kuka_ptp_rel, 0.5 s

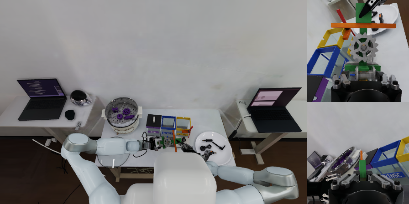R joints 22 17 -103 119 109 34 -10, 451 -130 261, 76 63 -17, 40 -66 -64, 14. L joints -34 -46 103 -109 -51 6 -5, 473 -7 183, 40 -65 -64, -89 -11 -44, 66. Camera -68 36 1339, 64 1 -77, 1 -100 -1

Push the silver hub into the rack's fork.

R: PTP_REL {A1 18.08, A2 0.22, A3 8.09, A4 4.73, A5 8.29, A6 -23.67, A7 29.86}
R: GRIP(0.0)
L: PTP_REL {A1 -4.99, A2 6.39, A3 2.05, A4 -5.23, A5 1.65, A6 0.65, A7 2.82}
L: GRIP(66.2)
